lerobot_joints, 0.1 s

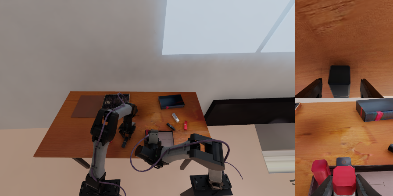R joints 72 112 55 1 67 55, 262 4 96, 94 -7 -33, -8 -100 -1, 20. L joints -23 128 90 -77 2 -5, 287 180 26, -39 13 -91, -32 -95 0, 38. Camera -116 54 884, 66 -3 -75, -5 -100 0
{"right_j1.pos": 72.4, "right_j2.pos": 111.5, "right_j3.pos": 54.7, "right_j4.pos": 0.6, "right_j5.pos": 66.6, "right_j6.pos": 54.6, "right_grip.pos": 23, "left_j1.pos": -23.3, "left_j2.pos": 127.7, "left_j3.pos": 90.5, "left_j4.pos": -76.6, "left_j5.pos": 1.9, "left_j6.pos": -4.6, "left_grip.pos": 43}

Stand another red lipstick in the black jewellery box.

{"right_j1.pos": 71.0, "right_j2.pos": 114.5, "right_j3.pos": 52.6, "right_j4.pos": 7.3, "right_j5.pos": 65.0, "right_j6.pos": 51.7, "right_grip.pos": 0, "left_j1.pos": -23.1, "left_j2.pos": 127.9, "left_j3.pos": 89.3, "left_j4.pos": -75.4, "left_j5.pos": 1.9, "left_j6.pos": -4.9, "left_grip.pos": 43}
